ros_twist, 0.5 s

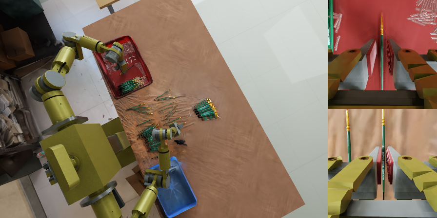R 508 -104 18, 24 -1 -97, -6 -100 0, 6. L 326 470 33, -20 -2 -98, -12 99 1, 16. Camera 426 -26 1287, 4 7 -100, 89 -46 0

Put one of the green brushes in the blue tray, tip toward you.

right_twist: {linear: {x: 0.000, y: 0.002, z: 0.000}, angular: {x: 0.00, y: 0.00, z: 0.00}}
right_gripper: {position: 0.000}
left_twist: {linear: {x: -0.004, y: -0.002, z: 0.045}, angular: {x: 0.00, y: 0.00, z: 0.00}}
left_gripper: {position: 0.018}
